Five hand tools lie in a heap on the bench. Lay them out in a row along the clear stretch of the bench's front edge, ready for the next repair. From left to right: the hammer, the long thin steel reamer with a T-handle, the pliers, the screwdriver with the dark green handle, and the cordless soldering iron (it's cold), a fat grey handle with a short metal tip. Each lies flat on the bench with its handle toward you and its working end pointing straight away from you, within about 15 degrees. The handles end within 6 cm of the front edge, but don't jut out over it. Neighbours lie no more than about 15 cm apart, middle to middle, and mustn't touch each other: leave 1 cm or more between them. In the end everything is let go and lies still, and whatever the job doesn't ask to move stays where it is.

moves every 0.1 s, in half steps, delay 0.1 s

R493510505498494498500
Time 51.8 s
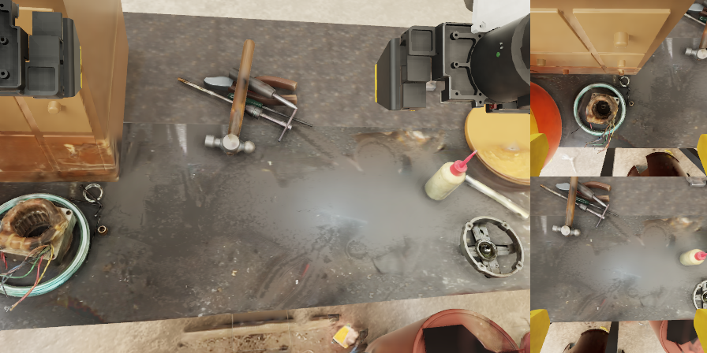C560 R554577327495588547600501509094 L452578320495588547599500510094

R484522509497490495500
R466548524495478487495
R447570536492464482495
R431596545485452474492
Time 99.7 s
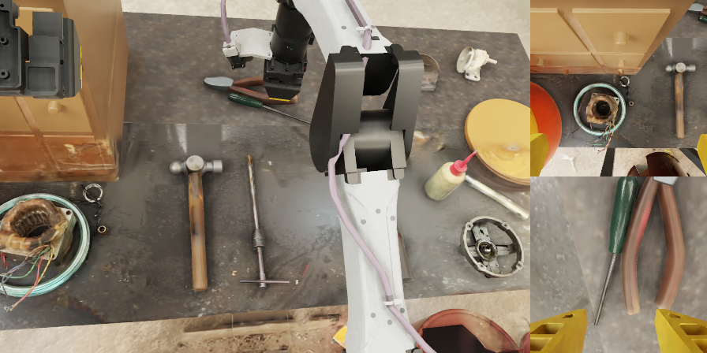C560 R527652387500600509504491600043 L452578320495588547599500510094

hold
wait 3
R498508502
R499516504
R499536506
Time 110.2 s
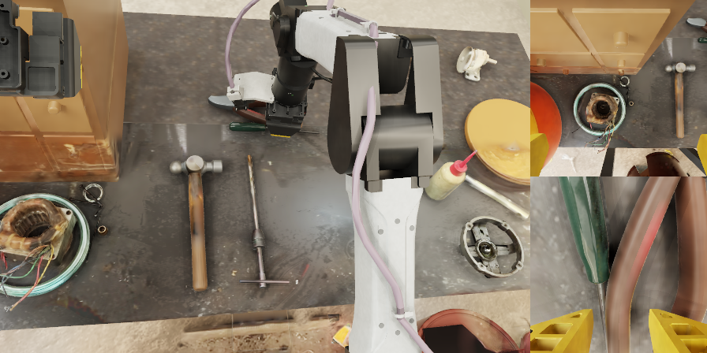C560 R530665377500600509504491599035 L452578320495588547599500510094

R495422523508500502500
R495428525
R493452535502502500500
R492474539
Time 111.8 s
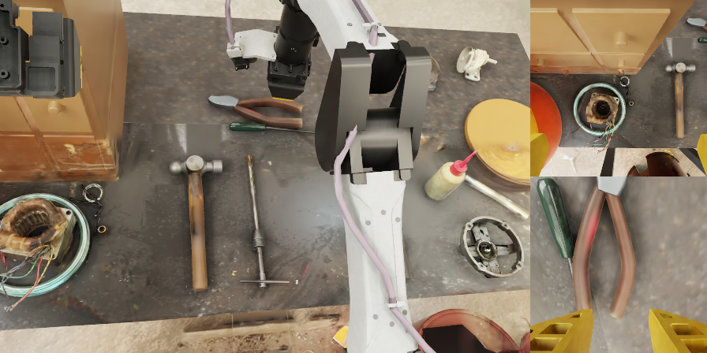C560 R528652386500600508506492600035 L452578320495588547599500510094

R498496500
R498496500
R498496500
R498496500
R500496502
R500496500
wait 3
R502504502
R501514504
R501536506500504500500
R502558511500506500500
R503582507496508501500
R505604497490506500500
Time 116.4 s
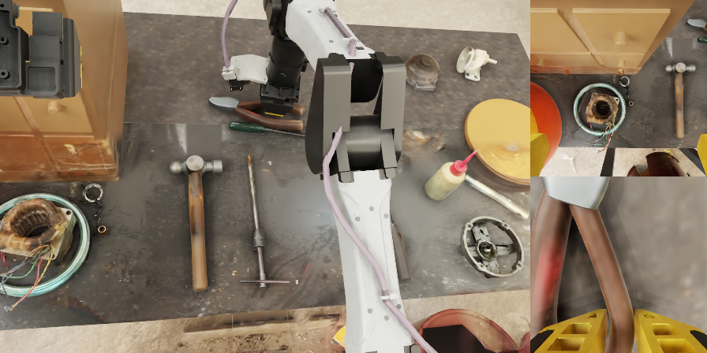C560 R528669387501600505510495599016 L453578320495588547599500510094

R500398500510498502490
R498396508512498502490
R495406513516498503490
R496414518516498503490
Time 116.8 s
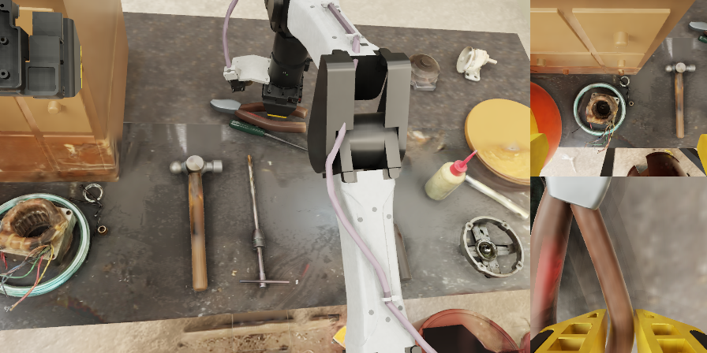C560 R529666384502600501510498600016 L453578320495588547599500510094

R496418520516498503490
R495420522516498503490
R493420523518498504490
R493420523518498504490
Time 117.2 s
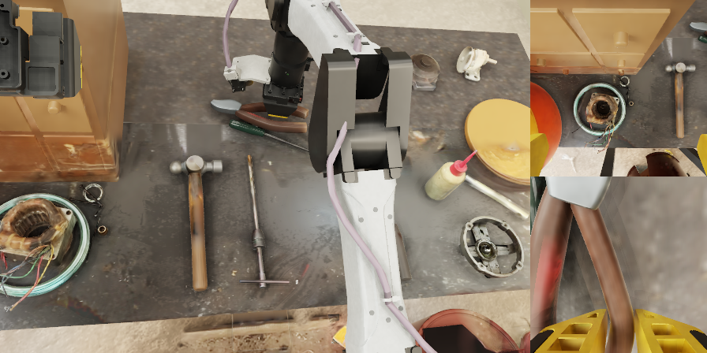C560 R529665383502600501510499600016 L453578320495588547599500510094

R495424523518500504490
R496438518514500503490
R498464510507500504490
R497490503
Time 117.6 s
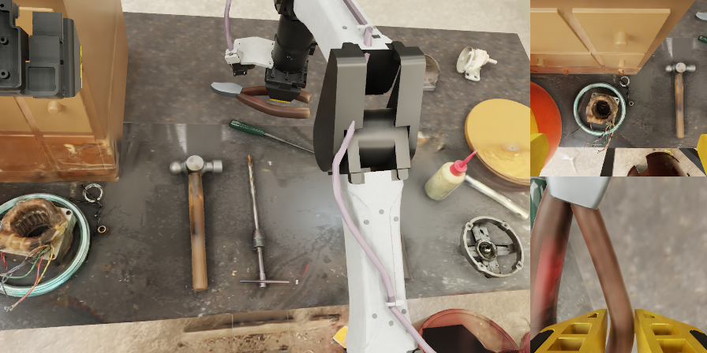C560 R528655386501600508510492599016 L453578320495588547599500510094

R498506500
R498506502
R498506502
R496506501
R496506501
R498506502
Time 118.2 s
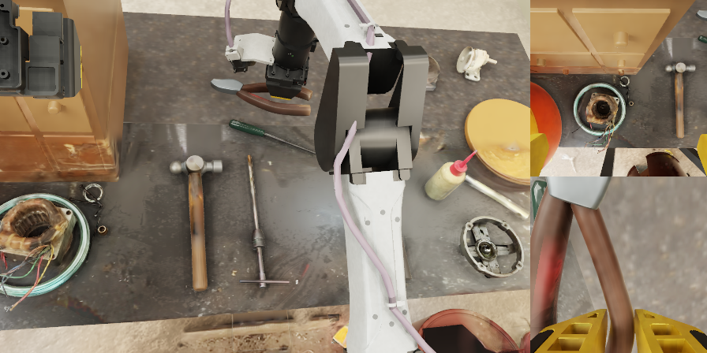C560 R528654386500600509510491599016 L453578320495588547599500510094

R498508500
R498508500
R500508500
R500510498
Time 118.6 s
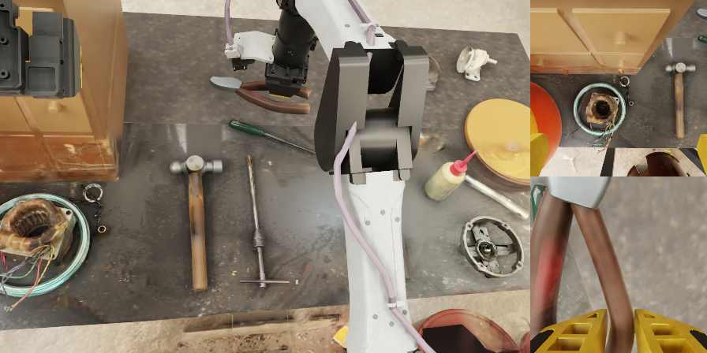C560 R528654387499600510510491599016 L453578320495588547599500510094

R501512496
R501512496
R506512481496506499490
R511512468496514499490
R522508427494534499490
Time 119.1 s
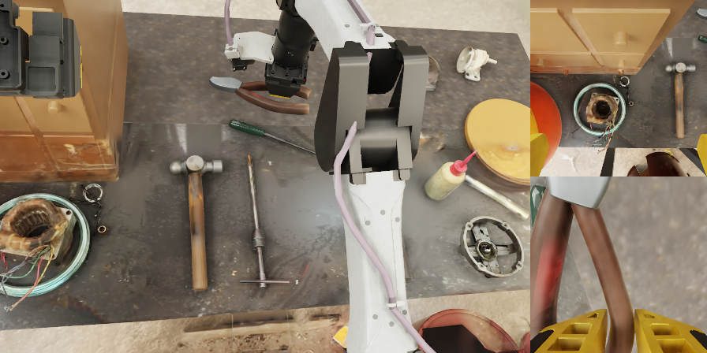C560 R528656386499600508510492599016 L453578320495588547599500510094

R533480403498552500490
R544452380504572499490
R554446370509586498490
R563458356507596497490
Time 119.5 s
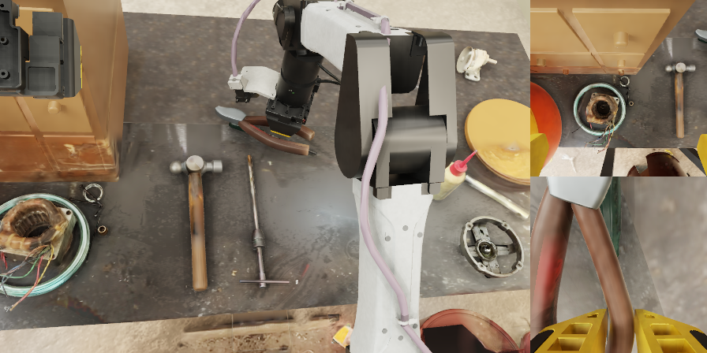C560 R531659368500600503532497595016 L453578320495588547599500510094

R568476345503600495490
R569486341501602494490
R566490342501602494490
R562494352504600493490
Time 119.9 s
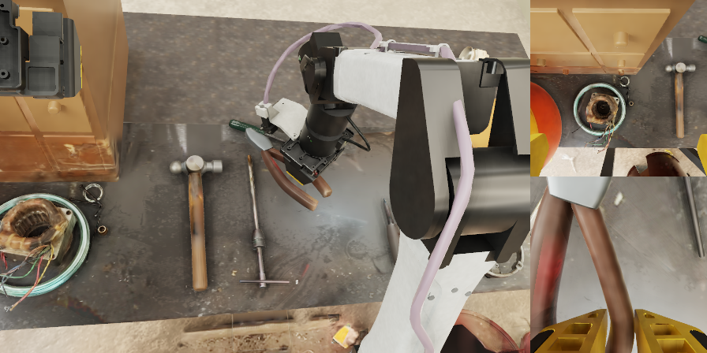C560 R540656342503600502571497570016 L453578320495588547599500510094

R560502361506596491490
R550522388506580491490
R543540411504566493490
R532554443502544492490
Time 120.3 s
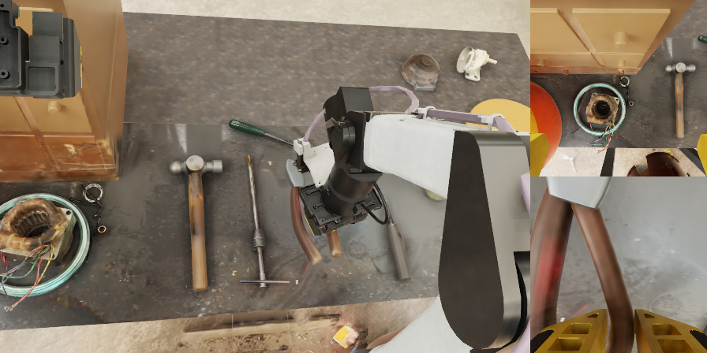C560 R547657322504600502594495535016 L453578320495588547599500510094

R525558460500528492490
R519550477500516492490
R518546473495510493490
R517536469493508492490
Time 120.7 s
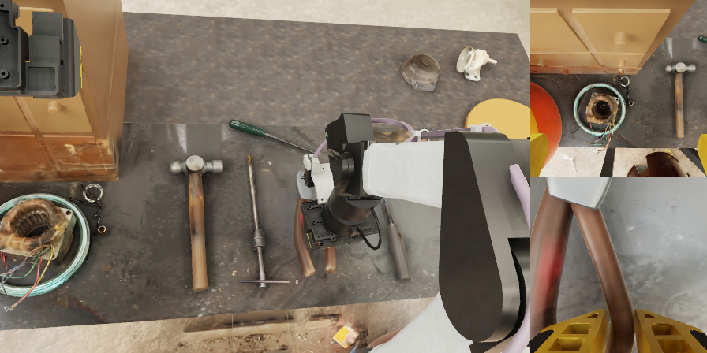C560 R548664320505600505597494523016 L453578320495588547599500510094

R518526471493508492490
R518518473493508492490
R518516475495506493490
R517514477495506493490
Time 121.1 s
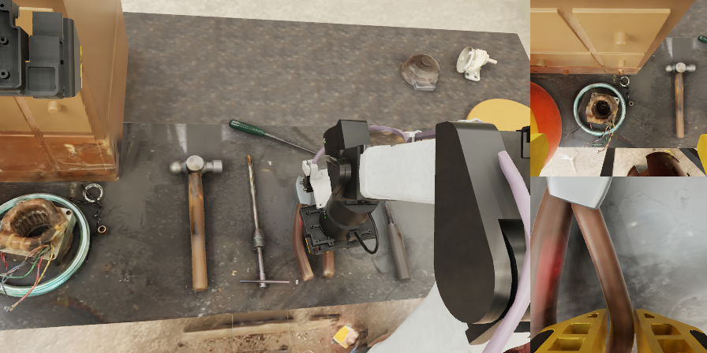C560 R548667319505600504597495522016 L453578320495588547599500510094

R517514477496506491490
R518512475496506491490
R515510479495504493490
R511506488499504496490
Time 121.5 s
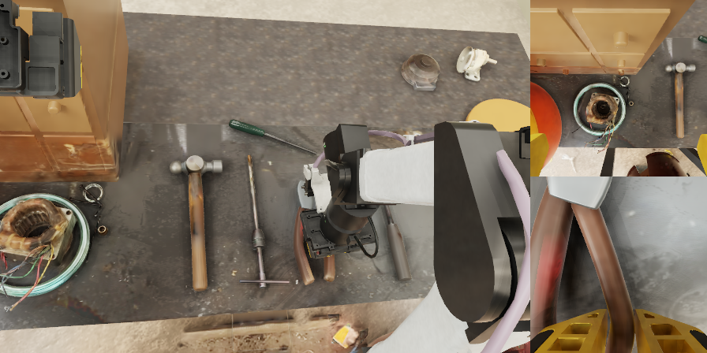C560 R549668317506600502598493521016 L453578320495588547599500510094

R507502497
hold
hold
hold
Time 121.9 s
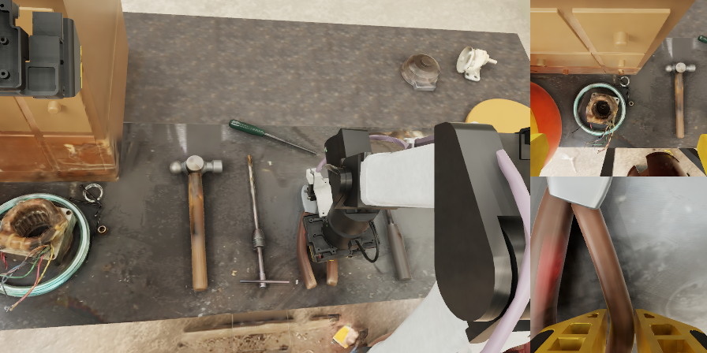C560 R550668316508600502598492519016 L453578320495588547599500510094

hold
R500500502500500500514
R500498502500500500511
R500498502500500500508
hold
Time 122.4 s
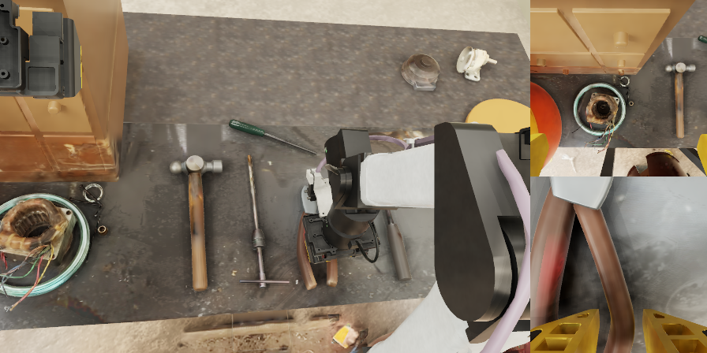C560 R550668316508600502598492519027 L453578320495588547599500510094

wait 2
R498488510504498501500
R498478520508498500500
R493456535514504501500
R487436552520510502500
R477432562516528503500
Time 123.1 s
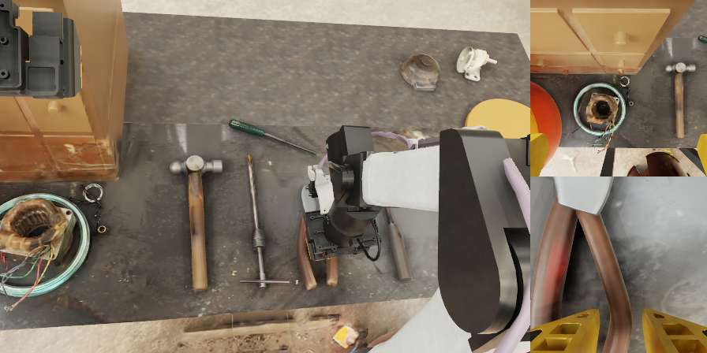C560 R550665317508600504598492518027 L453578320495588547599500510094

R471438561509544506500
R459460561503562507507
R451478559498578508507
R446494564496590509508
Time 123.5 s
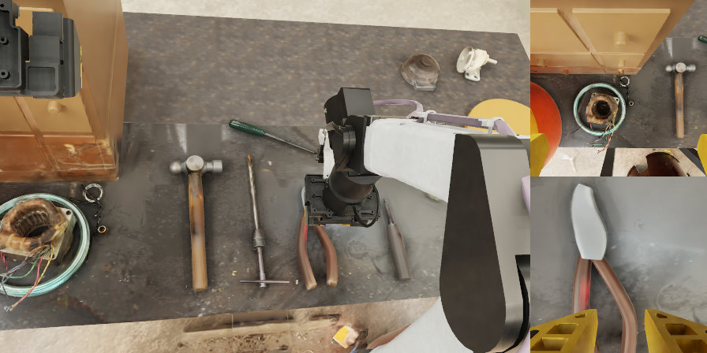C560 R547656326507600506600493495031 L453578320495588547599500510094

R442496572498596510505
R440494579502600509506
R438494579502600509505
R436496578500602508507
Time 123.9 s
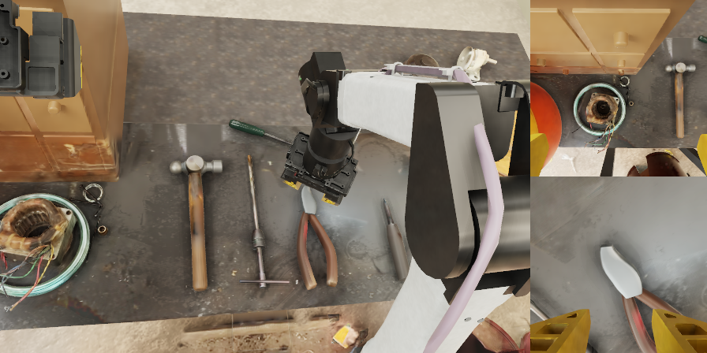C560 R540655338507600502587495451040 L453578320495588547599500510094

R438498581500602508505
R437498583502602509506
R438498581503602507500
R436498580501600506506
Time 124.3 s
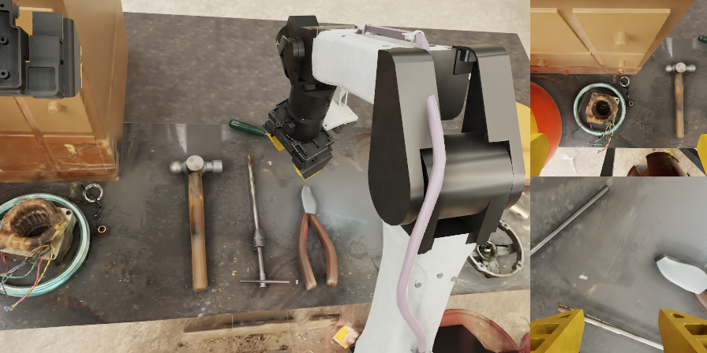C560 R533654352504600500552498415048 L453578320495588547599500510094

R434500580501600506505
R440504573501592506506
R444504564499586506500
R456506546497566505500
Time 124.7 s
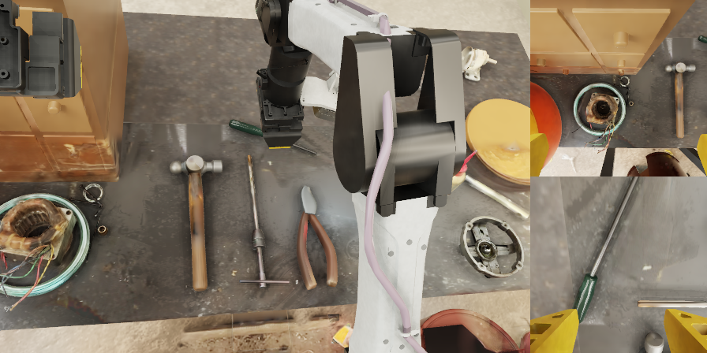C560 R525653365502600500507500400056 L453578320495588547599500510094

R462508533499550504500
R470510514497528503500
R477510503498514502500
R480510496496506501500
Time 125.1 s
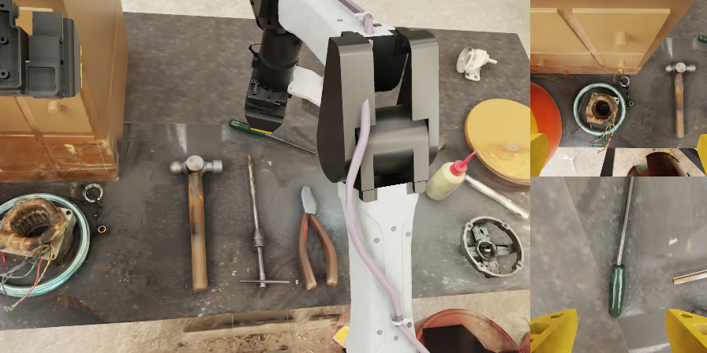C560 R523652371500600501481501402056 L453578320495588547599500510094

R480512496
R480512496
R480512496
R485510495
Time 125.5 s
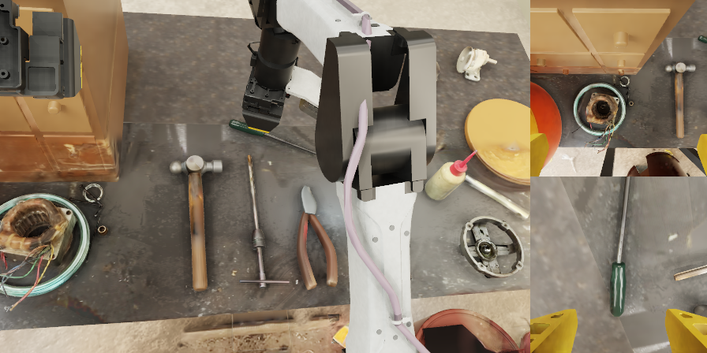C560 R522653371500600500479500402056 L453578320495588547599500510094

R490504498
hold
hold
hold
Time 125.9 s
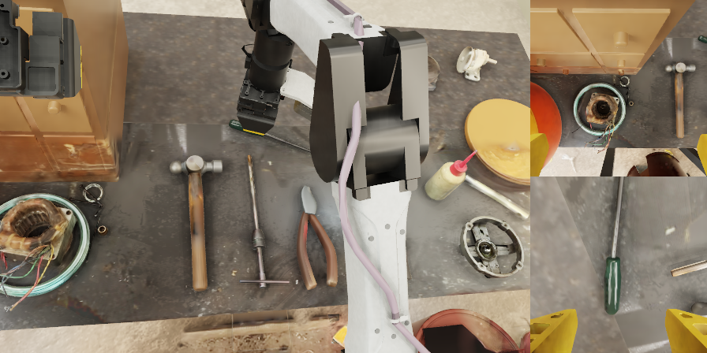C560 R520654371500600499479499402056 L453578320495588547599500510094

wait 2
R500510502501500504500
R500518502502502509500
R500538502503504515500
R503558497502506521500
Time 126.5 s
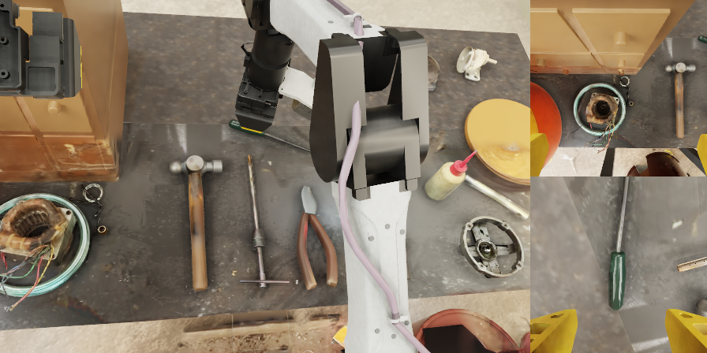C560 R519655372497600502479501402056 L453578320495588547599500510094

R502566490498506520500
R508566491498508520500
R510560492495506513494
R509560486492506509494
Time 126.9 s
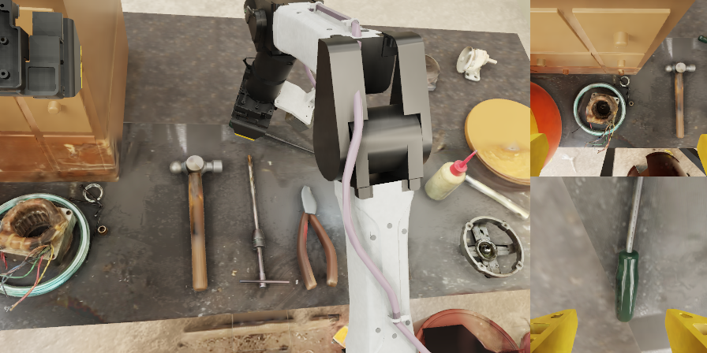C560 R516663374487599506478503403055 L453578320495588547599500510094

R509548486491504504495
R511536486493504503500
R513524488
R514516491
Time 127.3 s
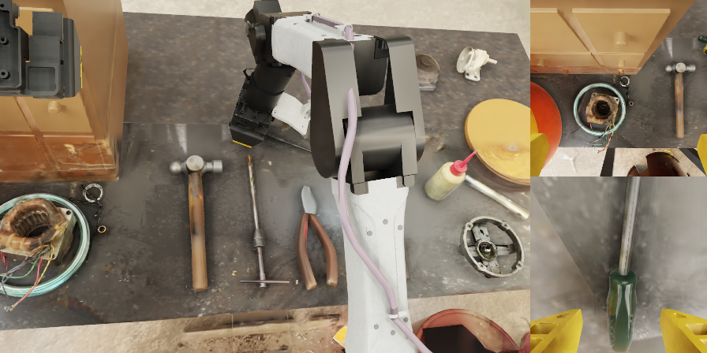C560 R516669374485599504477500403050 L453578320495588547599500510094

R515514489
R515514489
R515514489
R515514489
R514512491
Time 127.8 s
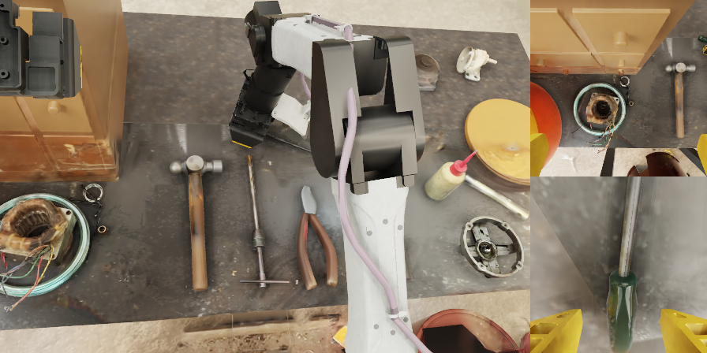C560 R516669373484599504477500403050 L453578320495588547599500510094

R511506496
R507504497
R507504497
R507504497
